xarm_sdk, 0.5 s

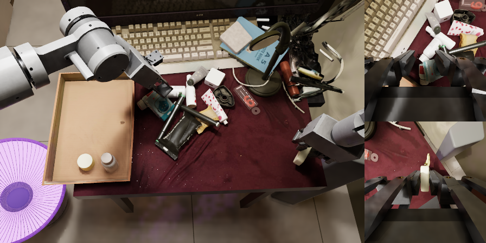R 407 -276 68, 19 -15 -97, -60 -80 0, 17. L 601 72 69, 25 -34 -91, -80 -60 1, 42. Camera 193 61 756, 40 -5 -92, -5 -100 4
right.set_servo_cartesian([407.4, -276.0, 68.1, 179.8, -13.9, -37.0])
right.set_gripper_position(189)
left.set_servo_cartesian([601.5, 72.1, 68.9, 179.6, -24.7, -53.2])
left.set_gripper_position(478)

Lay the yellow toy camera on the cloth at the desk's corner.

right.set_servo_cartesian([405.6, -276.6, 51.2, 180.0, -14.0, -36.7])
right.set_gripper_position(119)
left.set_servo_cartesian([607.3, 68.0, 54.3, 179.8, -24.7, -53.2])
left.set_gripper_position(492)
